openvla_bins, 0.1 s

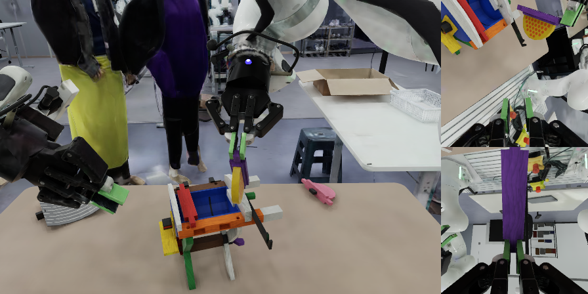R 27 4 514, -16 89 -43, 98 9 -19, 10. L -148 73 456, 78 51 36, 61 -52 -59, 22. Camera 567, -2 -90 -44

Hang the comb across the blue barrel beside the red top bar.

125 132 132 141 122 125 0 128 128 128 128 128 128 64
